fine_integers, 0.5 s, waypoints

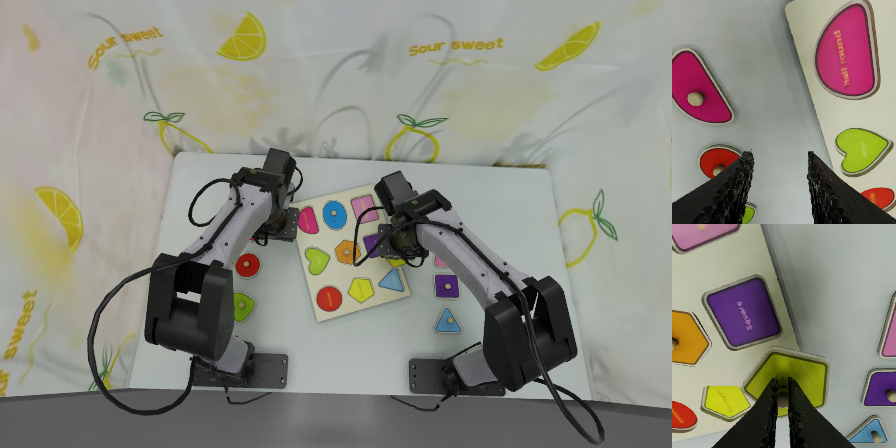R 257 -98 71, 4 0 -100, -2 -100 0, 9. L 288 166 68, 2 -1 -100, -7 -100 1, 41. Camera -5 42 910, 36 -1 -93, 3 -100 2
25663,-9820,7125,-31366,382,-575,926,28831,16631,6847,31301,-1048,281,4095

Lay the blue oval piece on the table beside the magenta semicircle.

35742,-21690,7047,-30876,5639,-264,0,36281,5195,7171,31404,1980,-11,4178
